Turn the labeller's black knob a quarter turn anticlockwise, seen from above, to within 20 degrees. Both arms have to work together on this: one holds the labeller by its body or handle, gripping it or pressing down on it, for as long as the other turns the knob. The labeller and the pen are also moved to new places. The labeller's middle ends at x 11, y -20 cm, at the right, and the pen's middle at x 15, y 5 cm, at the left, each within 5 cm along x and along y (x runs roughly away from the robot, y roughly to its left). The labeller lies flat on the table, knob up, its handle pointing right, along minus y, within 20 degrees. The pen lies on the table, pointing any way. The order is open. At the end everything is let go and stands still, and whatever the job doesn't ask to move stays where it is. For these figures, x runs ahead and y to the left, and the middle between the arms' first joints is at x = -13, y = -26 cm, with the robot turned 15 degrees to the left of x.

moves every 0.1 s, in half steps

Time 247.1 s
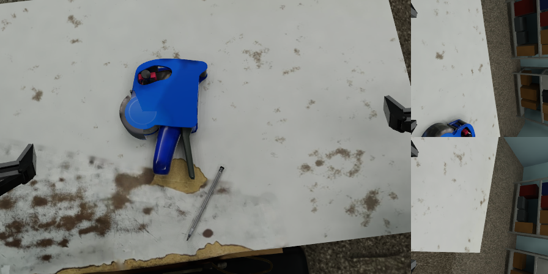C575 R578655315467558574592502539107e590646200 L422658295517558580598496482107e431645177

R496500499495486497471 L515502495496502501460
R491502496489472493471 L531502491489504504460
R494500499488466491478 L548500488487506505460
R494500499486466491494 L556498488486506507465
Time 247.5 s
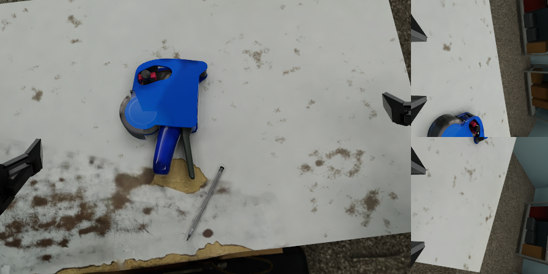C575 R576655314456565562583502556079e602643205 L429659292516565574598497481061e428645180

R496500499488468489500 L567500484482508508478
R494502499488468489500 L571500483486510507489
R498502500494480492500 L544494494491506504500
R502500502499494496500 L513496497491500502500e414466528
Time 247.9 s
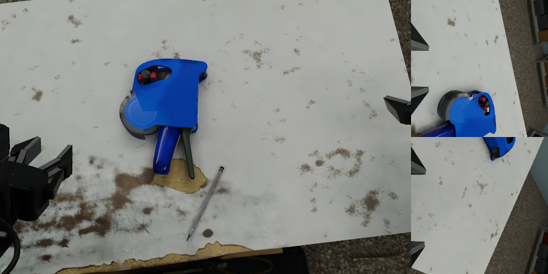C575 R575655314450571550572501569078e614636212 L441660289518571568597499475045e423645185

R495502497495486495500 L516496493484498507500e404466560
R493502496492472492500 L544496485477502509500e390452578
R498500502494480492500 L540492485480504508500e400448563
R498502500494480490500 L555494474475504509500e385426572
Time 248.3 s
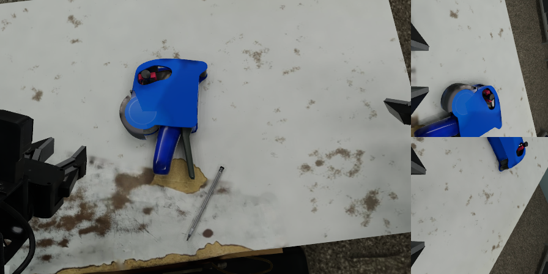C575 R574655313448576539561502579078e620631216 L447659289517576563597500474045e410639193

R491502496492472490500 L564500469471504512500e384412588
R496502499496480491500 L547510472474504508500e415428569
R496502499496480491500 L543516473475506511500e447446572
R493502496492472488500 L558510478477508509500
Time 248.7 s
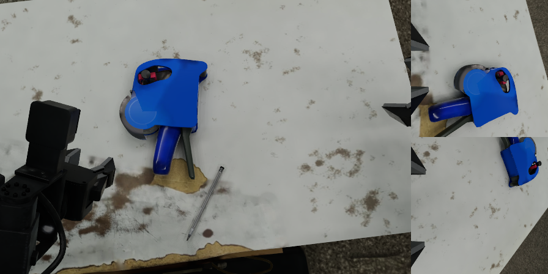C575 R573656312447580529549502587078e625625221 L456660284514585551596501473045e395628206

R498502500496480491500 L544506487487508505500
R496502499498480491500 L547504490488506506500e496484565
R493502494494472488500 L559502485482506506500e499476588
R498500500496480491500 L544502487487506505500
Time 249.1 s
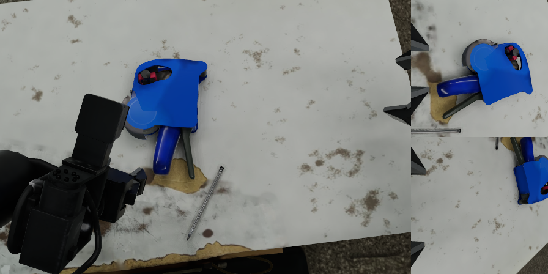C575 R571656312449585516532501595078e630617228 L468660281512592538595501468045e395624223

R498502500498480489500 L543504489488506508500
R493502496497472487500 L559504483482506508500e496430610
R498500500498480489500 L538502488488506508500
R500500502500480490500 L537504490488506508500
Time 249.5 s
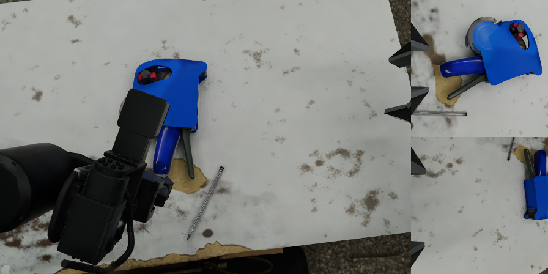C575 R570656311454588507516501599078e633611233 L478661277509596528594501465045e396615239

R495502497499472487500 L557506482480506508500
R498500500498480489500 L541502491488508508500e526452578
R498500502500480490500 L538502494490506508500
R496502499501472488500 L555506486482506508500
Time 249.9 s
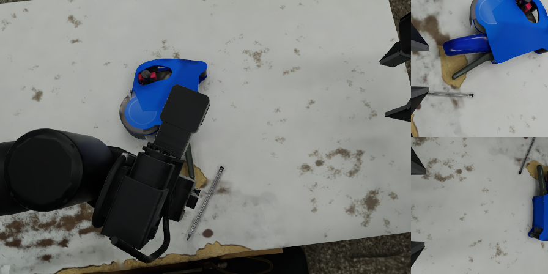C575 R569656310460592499499501600078e634606239 L488662274506599516592501461045e402608254

R496500499500480490500 L543506489488506506500
R498500502502482490500 L530516494490504506500
R496500499503476488500 L531526491486504507500e539478544
R496500499502480490500 L530524493487504505500e537468543
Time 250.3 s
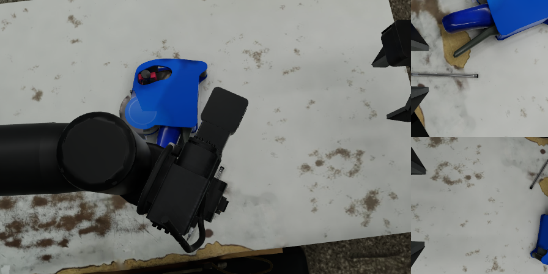C575 R568656310468595494483500599078e633604243 L496665272503600506590500457045e411605264

R496498501502480492500 L516522500493502505500
R496500499502480492500 L513522499493502505500
R496500501502484492500 L513522495493502503500e523478524
R496500499501486494500 L511518496495502503500e519466525
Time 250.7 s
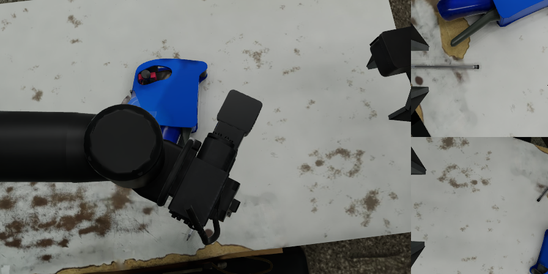C575 R568656310474596492471500596078e632604245 L499669271501600501590499456045e416602269

R496500501503486497500e501486513 L500514502
R498502502503488495500e502484511 L500512502
R502500500502488492500 L500512502e506472512
R498500500501488494500 L500514500e507464514
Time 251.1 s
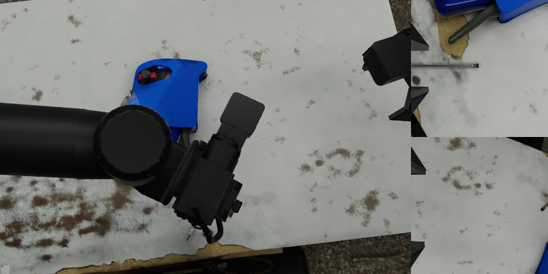C575 R567656310479597491462500592078e632603247 L500672271501600500590500456045e418598271

R498500502503488497500 L495512503
R498500500503490497500 L496510501
L500506500
Re501490504 Le503484505
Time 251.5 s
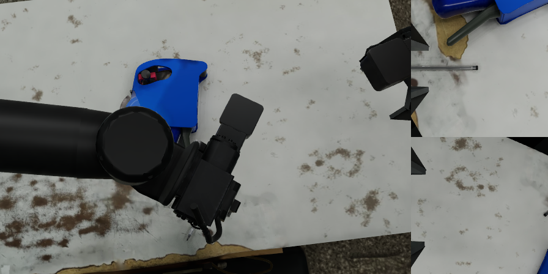C575 R567656310481598491457500590078e632603248 L499673271500600501590500456045e418596272

Re501490504 Le503484505
hold
hold
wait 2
L498516500498500500491
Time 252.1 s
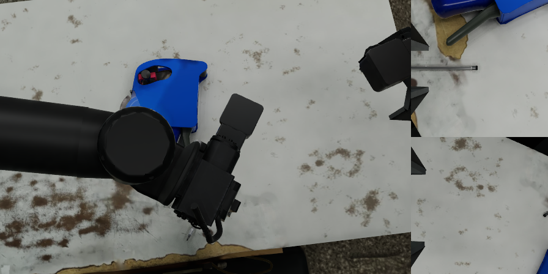C575 R567656310481598491457500590078e632602248 L499674271500600501590500456044e419595273

L498532500498500500491
L496542499500502500494
L497538497e509504504
L497532497e509498506
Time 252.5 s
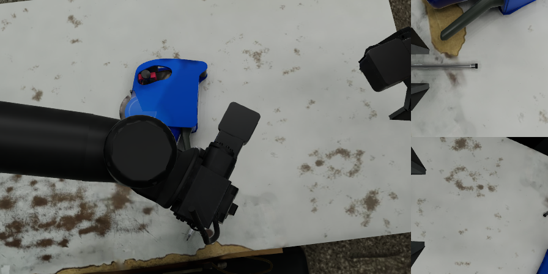C575 R567656310481598491457500590078e632602248 L499681270501600500589499455037e420597273

L495526503
L495520503
L498516500
L498514500
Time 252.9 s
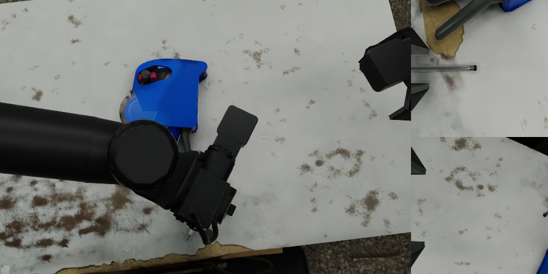C575 R567656310481598491457500590078e632602248 L499685270500600500589500455037e421597273

L498514500
L498514502
L500514502
L500512502
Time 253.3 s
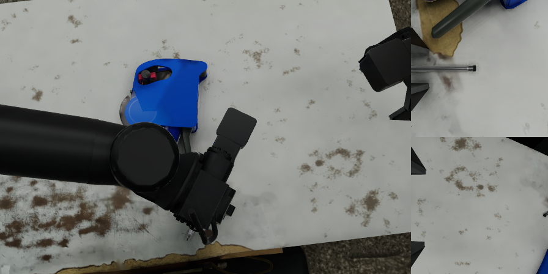C575 R567656310481598491457500590078e632602248 L499687270500600500589500455037e421598273

L498508500
hold
Le505492505
Le505492505
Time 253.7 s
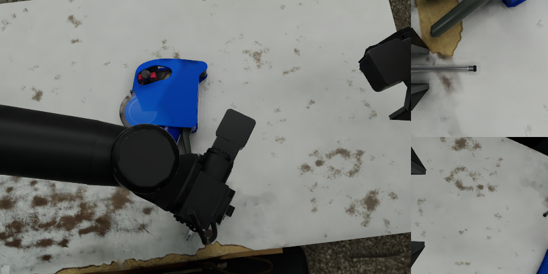C575 R567656310481598491457500590078e632602248 L499688270501600500589500455037e421598273

hold
hold
hold
L500500500500502500463
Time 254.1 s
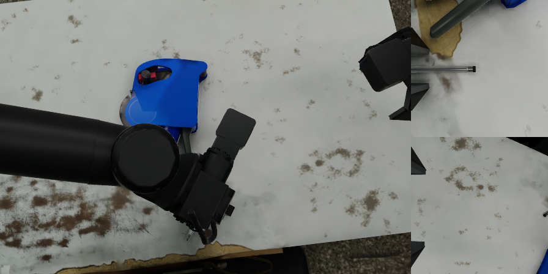C575 R567656310481598491457500590078e632602248 L498688270500600501589500455030e421598273

L500500500500502500463
L502500500500500500476
L500500500500500500494
L500500500500500500494
L500500500500500500494
R480500496500494498500 L500476500
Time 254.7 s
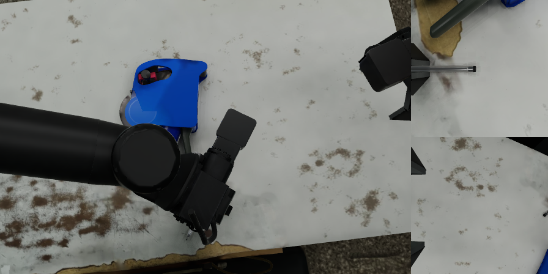C575 R567656310482598491456500590078e631603249 L498687270500600500589500455008e421597273

R461502489501488494500 L500454500
R438502484503482495500 L499434506
R428502484505478495500 L496428507
R438500486503480495500e475510537 L496440507
